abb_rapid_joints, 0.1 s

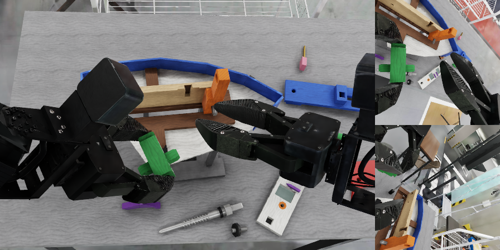R joints -45 -94 50 -145 -112 17 -4, 381 -84 378, 51 77 -38, 65 -64 -41, 47. L joints -70 48 -56 -130 122 65 33, 340 -14 325, 23 -62 -75, -91 -41 6, 68. Camera 153 3 867, 40 -10 -91, -6 -99 8
T_ROB_R: MoveAbsJ [-44.7,-93.8,50.0,-145.5,-111.8,16.6,-4.0], vmax, fine, tool0;
T_ROB_R: g_MoveTo 47.4;
T_ROB_L: MoveAbsJ [-70.0,48.5,-55.8,-130.1,121.9,65.3,33.4], vmax, fine, tool0;
T_ROB_L: g_MoveTo 67.7;

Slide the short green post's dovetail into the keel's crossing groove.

T_ROB_R: MoveAbsJ [-42.2,-97.3,54.3,-146.3,-122.2,11.0,0.3], vmax, fine, tool0;
T_ROB_R: g_MoveTo 48.0;
T_ROB_L: g_MoveTo 26.1;
